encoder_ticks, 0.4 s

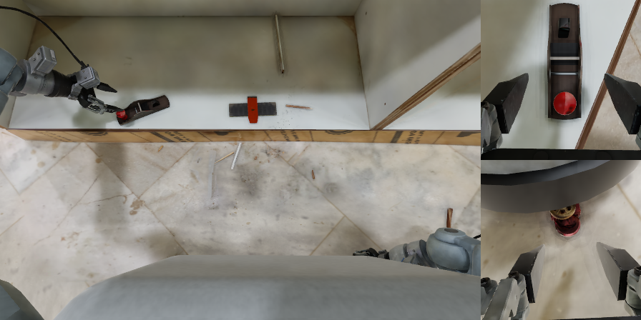R joints -85 23 -16 84 -20 34 -30, -3 -301 45, -25 57 -78, 92 39 -1, 49. L joints 23 -31 20 -55 -18 1 67, 510 417 211, 21 -49 -85, -92 -40 0, 69. Camera 114 36 927, 27 0 -96, 0 -100 0
1078,2314,1865,3002,1823,2431,1712,49,2313,1692,2279,1421,1847,2062,2806,69

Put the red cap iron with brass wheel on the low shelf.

1140,2382,1840,2956,1763,2481,1651,50,2313,1692,2279,1421,1847,2062,2806,70
